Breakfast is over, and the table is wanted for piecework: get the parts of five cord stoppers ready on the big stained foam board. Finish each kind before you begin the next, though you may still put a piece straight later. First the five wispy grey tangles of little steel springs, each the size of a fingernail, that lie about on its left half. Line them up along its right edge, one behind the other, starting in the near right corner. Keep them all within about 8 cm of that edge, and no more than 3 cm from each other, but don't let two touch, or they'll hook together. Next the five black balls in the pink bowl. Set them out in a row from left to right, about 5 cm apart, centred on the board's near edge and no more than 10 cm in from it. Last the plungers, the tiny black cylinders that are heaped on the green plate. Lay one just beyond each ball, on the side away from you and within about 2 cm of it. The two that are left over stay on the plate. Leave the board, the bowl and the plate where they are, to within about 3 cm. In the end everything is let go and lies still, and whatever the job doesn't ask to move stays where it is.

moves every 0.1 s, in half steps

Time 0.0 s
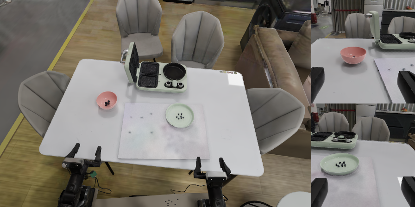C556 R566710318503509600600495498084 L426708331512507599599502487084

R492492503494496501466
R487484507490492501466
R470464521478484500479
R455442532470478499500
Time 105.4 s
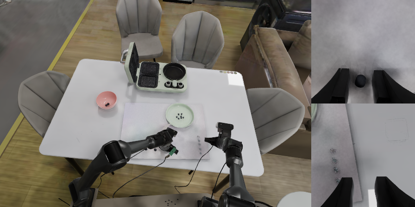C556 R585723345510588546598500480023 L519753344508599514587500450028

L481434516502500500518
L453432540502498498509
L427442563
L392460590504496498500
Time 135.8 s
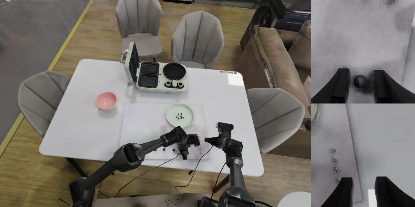C556 R585723345510588546598500480023 L545754342524597502510500400024

L454424500500496500500
L428414507
L391422516504482496500
L366436526507470491500
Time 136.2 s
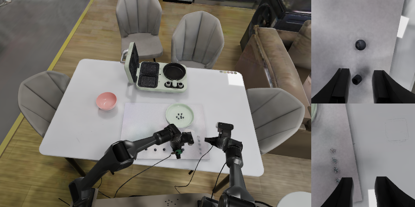C556 R585723345510588546598500480023 L536746341522598501512499401024

L348448532509456489500
L344454532511448489500
L340458533511440489500
L338462533511436491500
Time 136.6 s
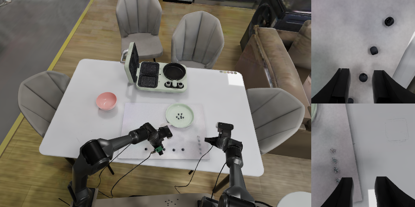C556 R585723345510588546598500480023 L506739345524596513541502409024

L336464533513430491500
L336468533513428491500
L334472533513426491500
L334474533513426491500
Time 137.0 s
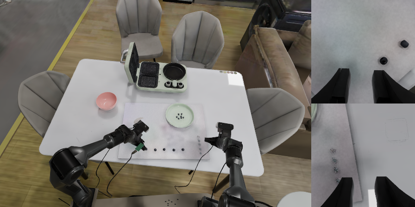C556 R585723345510588546598500480023 L479733348521594528574504433024

L332476533511426493500
L332478533511428493500
L330480532512432495500
L330482530510434497500
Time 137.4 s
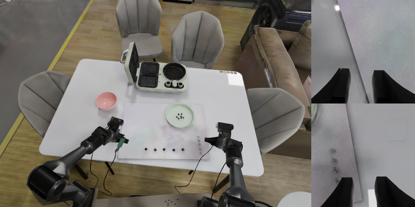C556 R585723345510588546598500480023 L452728352512590541595502468024

L336482529508442497500
L342484526508448499500
L361488523504460500500
L379492519502468500500
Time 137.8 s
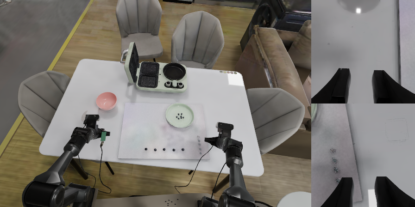C556 R585723345510588546598500480023 L427724355501588547600500499024

L403496517500478502500
L419496515500484502500
L443496515500490502500
L461496516
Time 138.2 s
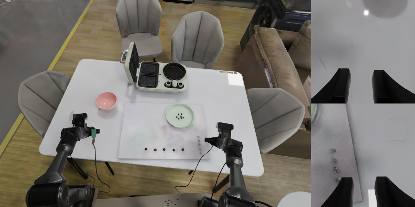C556 R585723345510588546598500480023 L416724356497588548600500508024

R495498509 L477500514
R488496517 L487502511
R466498545500498500534 L491504511
R450504565496496500534 L493504511
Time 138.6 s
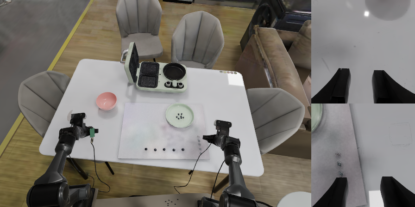C556 R582722349509588547598500481044 L414723356496587549600500508024

R428516595486488501520 L493504511
R414522614480480500500 L493504511
R403536623470470499500 L495506509
R399542624466464497500 L497508506
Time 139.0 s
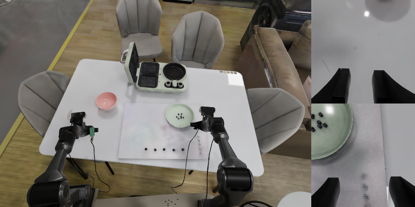C556 R567726369503593538600499493055 L414723358496587549600500508024

R400548616466464497500 L498506502
R405548607468464497500
R416544592474470498500
R425540577478476500500
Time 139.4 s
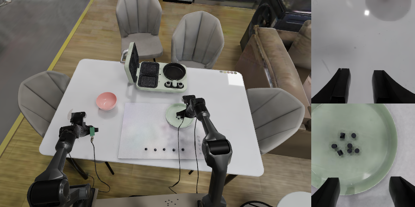C556 R551738390499597522599498512055 L414723358496588548600500508024

R443532555486486501500
R455526538492492501500
R474512518
R486500505
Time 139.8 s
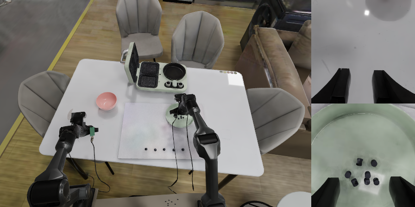C556 R545747397498599517599499517055 L414723358496588548600500508024

R496482496
R498468496
R498462496
R498460496
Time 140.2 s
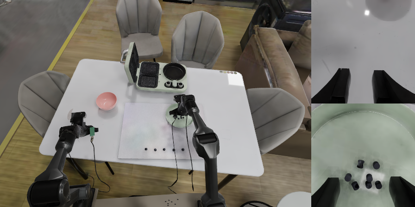C556 R544750397498599516598500517055 L414723358496588548600500508024

R498460496
R498462496
R498464496
R500470496
R500482496
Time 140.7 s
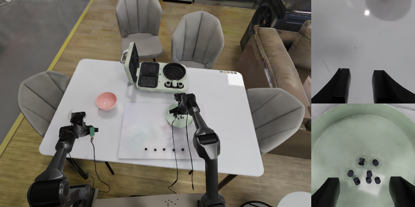C556 R544746397497598517598499518055 L414723358496588548600500508024

R502494496
hold
hold
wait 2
R505508506502524500495
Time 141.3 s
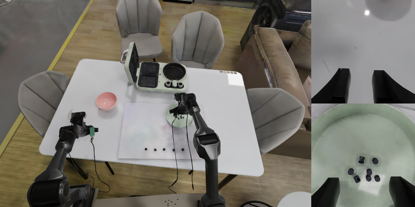C556 R544745397497598517598499517055 L414723358496588548600500508024

R507514513506546499495
R512518519510574499494
R514522525514590499494
R516528527516600497494
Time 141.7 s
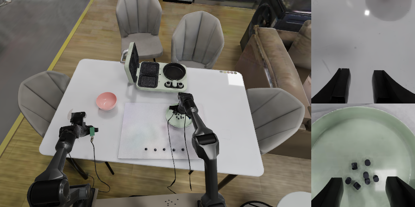C556 R545746398506598520597499476046 L414723358496588548600500508024

R519530528516604497494
R518528526514580497494
R520526520510556495494
R521526514503528494494
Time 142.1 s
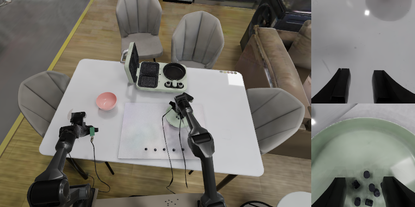C556 R546750402515596522578502437038 L414723358496588548600500508024

R519524512501512494494
R517522509499504492494
R517524509499500492494
R517524507499500492494
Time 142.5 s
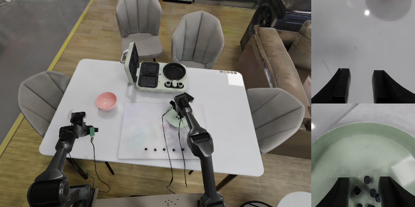C556 R546751403517596522576502435031 L414723358496588548600500508024

R514522505499498494494
R514522503499498494494
R514522503499498494494
R512522505499498494494
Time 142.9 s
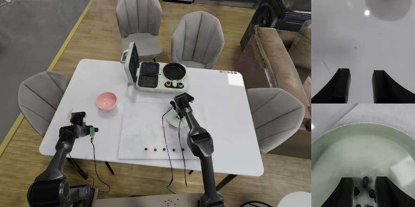C556 R547751403517596522576502435023 L414723358496588548600500508024

R512522505499498494494
R511520505500500496494
R508520503500500496494
R506520503500500498494
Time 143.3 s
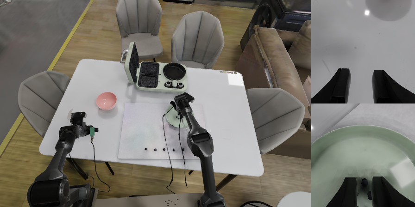C556 R547751403518596522576501435013 L414723358496588548600500508024

R506520503500500498495
R506520503500500498495
R504520504500498498495
R502518502498498498495
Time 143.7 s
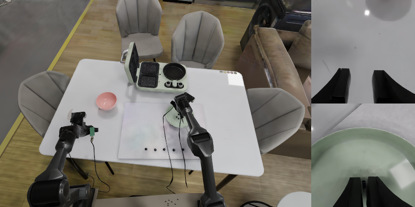C556 R548751403519595523576501435002 L414723358496588548600500508024

R502520500
R500518500
R500518500
R500518500
R500518500
R500518500
R500518500
R500518500
R500518500
R500518500
R500518500
R500518500
R500514500
R500508500
R500508500498498500518
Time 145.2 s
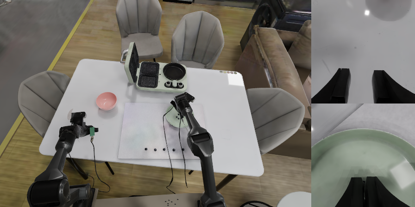C556 R548751404519595523576501435003 L414723358496588548600500508024

R500510500498500500518
R502510498498500498512
R507512491494500497500
R507512491494500497500
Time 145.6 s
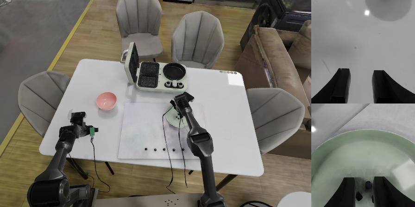C556 R547751405518595525576503435018 L414723358496588548600500508024

R507510491494500497500
R507510491494500497500
R507510491494500499500
R507510491
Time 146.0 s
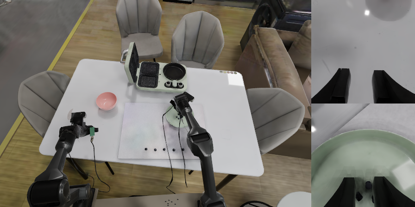C556 R547751405518595525576503435018 L414723358496588548600500508024

R507510491
R507510491
R507510491
R507510493
R507510493
R507510491
R507500491498502498500
R505488491
R501474484498502498525
R496460476500500498525
R494458476500500498513
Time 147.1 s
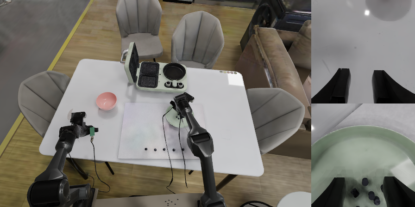C556 R547751402518596523576501435041 L414723358496588548600500508024

R492454483
R491454495
R492454503508500501500
R494458505508500501500
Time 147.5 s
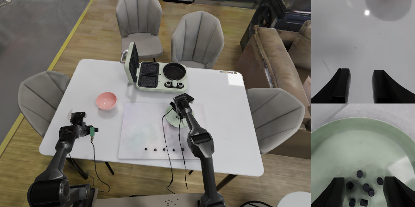C556 R547750400519596521576499435042 L414723358496588548600500508024

R494460505508500501500
R494460505508500501500
R494460505508500501500
R494466505506500501500
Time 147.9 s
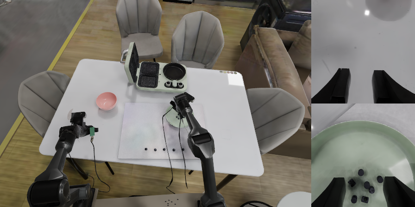C556 R547747401518596523576501435042 L414723358496588548600500508024

R496480502
R498492502
R498496502
R498496504
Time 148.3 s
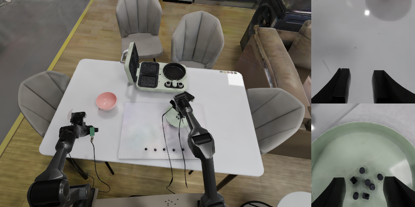C556 R546745401518596523576501435042 L414723358496588548600500508024

hold
hold
hold
R500504498
R500504500
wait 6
R502512502500500498495
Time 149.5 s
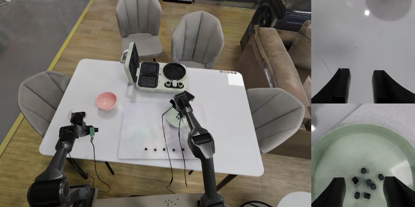C556 R546745401518595524576502435041 L414723358496588548600500508024

R505520506498500498495
R507532511498500498494
R507540515496500498494
R509538513498502500494
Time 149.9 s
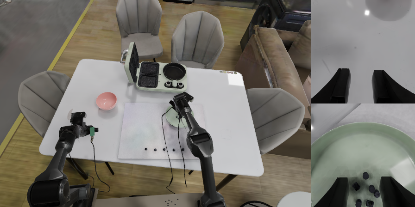C556 R546750402519596522576500435033 L414723358496588548600500508024

R513532511498502500494
R513522507500502500494
R513522507500500500494
R511522505500500500494
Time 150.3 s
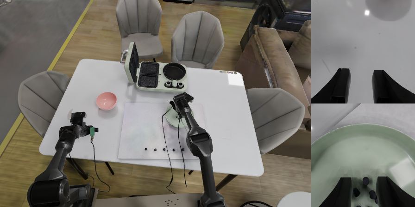C556 R547751403519596522576500435025 L414723358496588548600500508024

R509520505500500500494
R509520505500500500494
R507522505500500500494
R504520504500500500494
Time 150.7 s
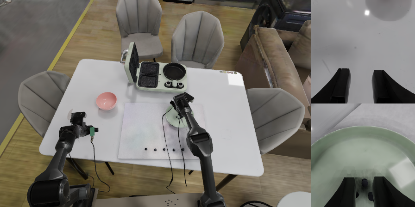C556 R547751403520595522576500435016 L414723358496588548600500508024

R504520504500500502494
R502522504500500502495
R502520504500500502495
R500520504500500502495
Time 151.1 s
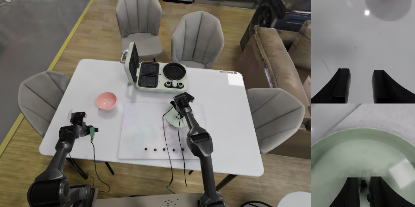C556 R548751403520595522575500434008 L414723358496588548600500508024

R500520502500498502495
R498520502500498502495
R498520502
R496520502
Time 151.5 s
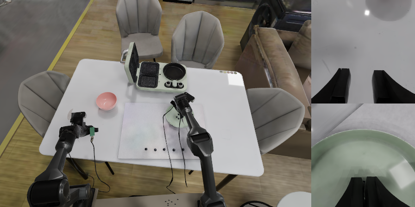C556 R548751404520595523575500434000 L413723358496588548600500508024

R498520502
R498520500
R496520500498500502507
R498520500
R498520500
R498520500
R498520500
R498518500
R498518500
R498518500
R498514500
R498508500
R498510500498500502515
R498510500498500500515
R498510498498500500509
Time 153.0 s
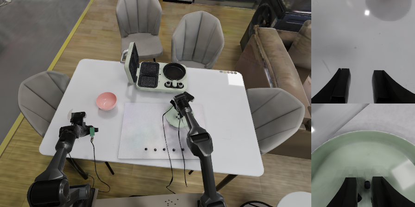C556 R547751405519595524576502435014 L413723358496588548600500508024

R503512494
R503512492
R503512492
R503510494
R503510494
R503508494
R503508494
R503508494
R503508494
R503508494
R503508494
R503500494
R503490494498500500500
R503480494496484500518
R503470494494466499518
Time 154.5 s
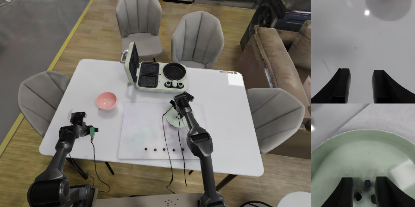C556 R547751404518596524579500438027 L413723358496588548600500508024

R504466496494442499510
R504460502496426500500
R501454508500432502500
R497448514504442504500
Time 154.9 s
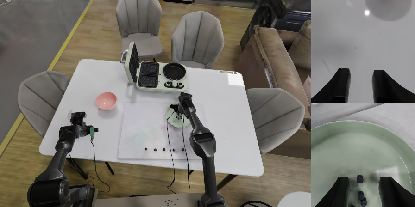C556 R548751402511597520594496467032 L413723358496588548600500508024

R493448517509466505500
R489450515511482505500
R489450515513494507500
R489450515513498507500
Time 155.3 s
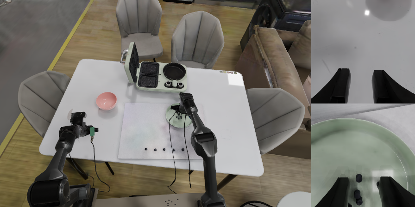C556 R549751402508598520598496481032 L413723358496588548600500508024

R490452517513500507500
R490454517512500505500
R491458517512500505500
R493470513508500503500
